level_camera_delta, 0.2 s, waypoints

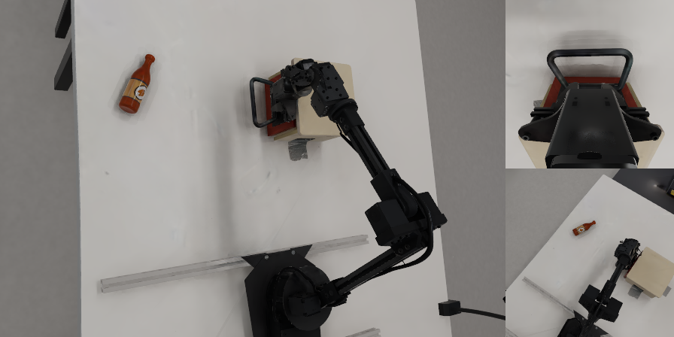R 465 692 259, 16 99 3, -8 -1 100, 29. Camera 766, 50 85 15, 86 -51 0

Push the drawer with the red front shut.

R471486499500484502527
